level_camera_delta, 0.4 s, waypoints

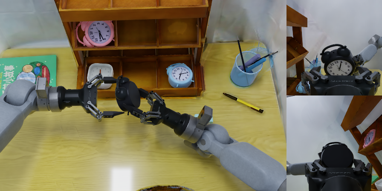R -45 946 479, -88 -33 35, 17 46 87, 86. L -56 948 479, 100 1 3, 3 0 -100, 101. Camera 1167, 0 89 45, 100 0 0

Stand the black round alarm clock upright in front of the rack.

R500500500500500500459 L501500499500501500460
